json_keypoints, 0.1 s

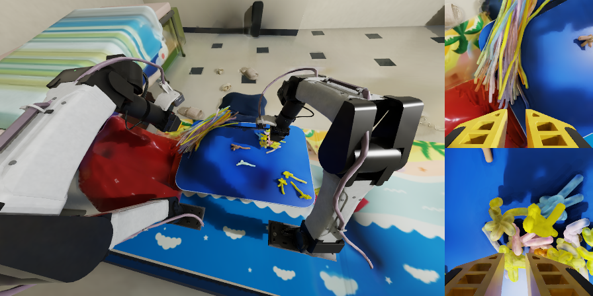R 373 -124 60, -20 17 -96, 98 -3 -21, 17. L 297 256 211, 38 -18 -91, -43 -90 0, 15. Camera 48 7 562, 43 15 -89, 17 -98 -8
{"right": {"points": [397.3, -145.0, 176.1, 355.3, -123.6, 64.2, 391.4, -124.7, 56.5]}, "left": {"points": [250.9, 278.1, 319.5, 289.2, 240.4, 210.7, 304.1, 271.7, 210.7]}}

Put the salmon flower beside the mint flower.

{"right": {"points": [396.9, -144.6, 161.7, 355.2, -123.7, 49.9, 388.2, -124.7, 42.5]}, "left": {"points": [250.9, 278.0, 319.7, 289.3, 240.3, 211.0, 304.3, 271.7, 211.0]}}
